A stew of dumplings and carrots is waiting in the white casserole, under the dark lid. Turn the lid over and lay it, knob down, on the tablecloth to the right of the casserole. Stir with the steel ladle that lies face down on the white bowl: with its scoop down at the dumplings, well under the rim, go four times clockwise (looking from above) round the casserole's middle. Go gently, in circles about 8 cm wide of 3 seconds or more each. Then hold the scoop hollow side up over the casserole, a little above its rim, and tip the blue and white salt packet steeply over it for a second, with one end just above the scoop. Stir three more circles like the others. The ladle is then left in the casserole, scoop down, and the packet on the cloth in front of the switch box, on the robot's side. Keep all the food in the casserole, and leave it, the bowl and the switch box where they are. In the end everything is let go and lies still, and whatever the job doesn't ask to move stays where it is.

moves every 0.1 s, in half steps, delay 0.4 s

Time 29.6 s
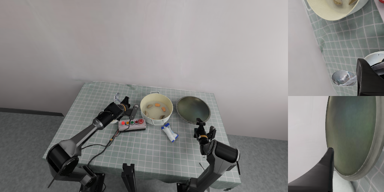C549 R603711372510533594511593466085 L485667376522574564468567433020

R447514492477474461500 L547440522492482451490
R447516492479474460500 L545444523490482451490
R447514492481474460500 L545448525490482451490
R449512492481474460500 L545454525488482451490
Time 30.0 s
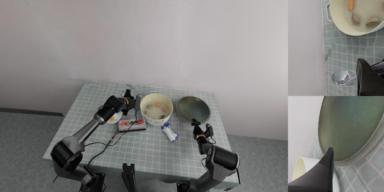C549 R595711370505541591537584460085 L494657379534569564493570429020

R449510492481472462500 L546458527488482449490
R452510490481472462500 L546464529488482449490
R455508492481472462500 L546470529488482449490
R456506489481472462500 L548480528486482449490
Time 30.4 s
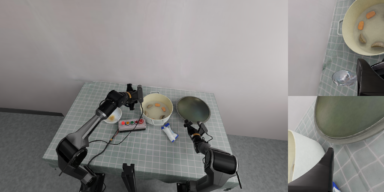C549 R586712369501549587561569460085 L501650383544564564517564425020

R458504487481470462500 L548488530484482450490
R462502483481470464500 L548502530480482450490
R463502480480468466500 L546512529478484452490
R465502480480466468500 L544528529476484453490
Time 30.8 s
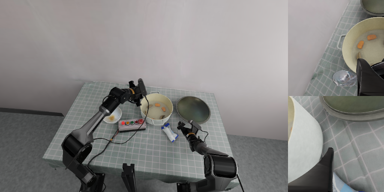C549 R577714368498558581580550466085 L508647387552558563538550422020

R467502478480466470500 L544542527474482455490
R469500476480464472500 L537558526473482459490
R471500475480462472500 L533566522473482463490
R473498477481460476500 L522564517480484470490
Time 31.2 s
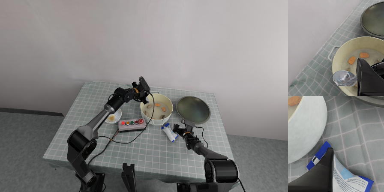C549 R571714365496567575593530478085 L516651391560552561554529421020

R475498479481460478500 L516554512485488478490
R480498484486468486500 L507532509492490485490
R480498484489468489500 L503524508499494490490
R482498486489470489500 L499520506501496494490
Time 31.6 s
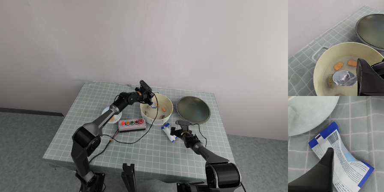C549 R566714361492575566599514496085 L522664394564551558565506424020

R483498490491472491500 L499518506503496496490
R483500492489468491500 L497518504
R483500492489466491500 L497514504502496498490
R487502494491470493500 L497508504
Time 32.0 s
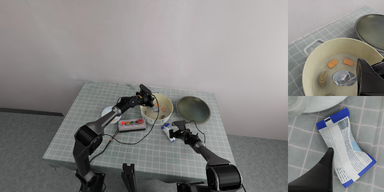C549 R563714358486580559599506515085 L523670395565550558567499426020

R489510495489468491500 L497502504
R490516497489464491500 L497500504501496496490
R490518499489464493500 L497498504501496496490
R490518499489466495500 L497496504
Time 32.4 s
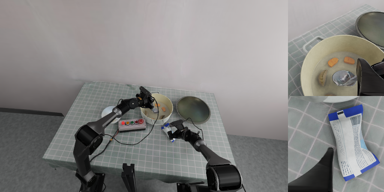C549 R560713357480583553595502532085 L523674395564550558567500426020

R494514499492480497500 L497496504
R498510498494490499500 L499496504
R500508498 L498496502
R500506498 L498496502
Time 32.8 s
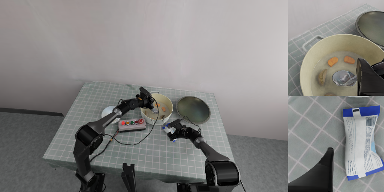C549 R559714357474586545587499550085 L523674395564550558567499426020

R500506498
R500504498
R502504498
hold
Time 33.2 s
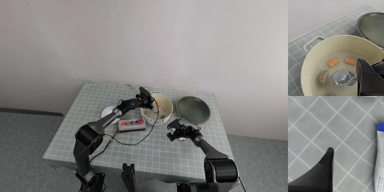C549 R558715357473586543584499554085 L523674396564549559568499427020

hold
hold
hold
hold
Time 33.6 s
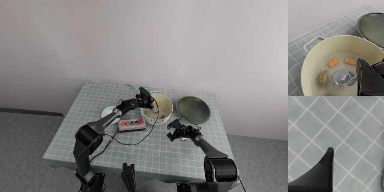C549 R558716357473587542584500554085 L523674396564549559568499427020

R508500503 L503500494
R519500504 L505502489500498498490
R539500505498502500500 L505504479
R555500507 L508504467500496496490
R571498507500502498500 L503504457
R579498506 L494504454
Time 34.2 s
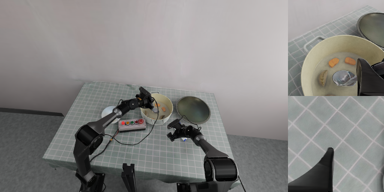C549 R560716357473587542585501553085 L522675396564549560569499427020

R555498503 L494502468
R539502503 L485500480
R533508506500498502500 L476500485
R520520514502498504500 L468500498
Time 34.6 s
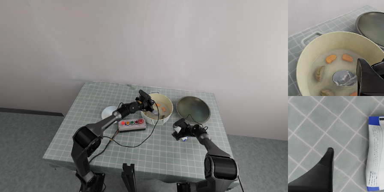C549 R571715359475587542586500551085 L522676390563549561571497429020

R505530522 L464498515
R491544525 L467498528
R488552532 L476500531
R488552530 L488498536
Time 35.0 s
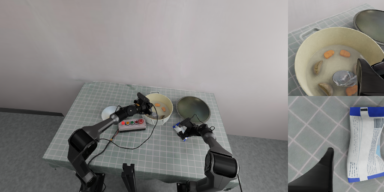C549 R578717360474587542586501551085 L519677387564548561570497429020

R487550524 L499500542
R490538517501500496500 L511502543
R491530511 L519502542496504500490
R495518505500500496496 L531504537496504502490
